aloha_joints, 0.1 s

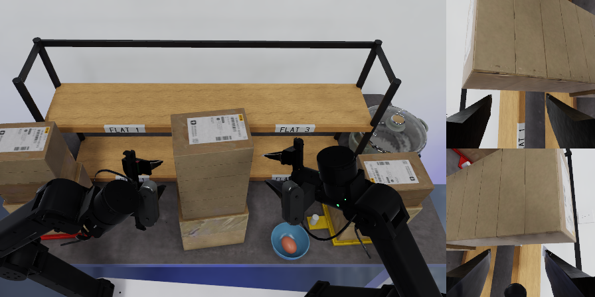R joints 46 61 104 -68 -1 -74, 191 -126 448, 60 67 -44, 52 9 85, 59. L joints -89 66 105 -77 -54 44, 169 113 445, 79 -47 -41, -48 -5 -87, 58. Camera -246 -16 1084, 61 -1 -79, 2 -100 2
[-1.549, 1.146, 1.837, -1.340, -0.947, 0.770, 0.64, 0.807, 1.057, 1.820, -1.181, -0.026, -1.296, 0.65]

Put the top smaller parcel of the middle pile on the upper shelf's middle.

[-1.563, 1.188, 1.891, -1.419, -0.994, 0.683, 0.65, 0.794, 1.101, 1.890, -1.248, -0.019, -1.270, 0.65]
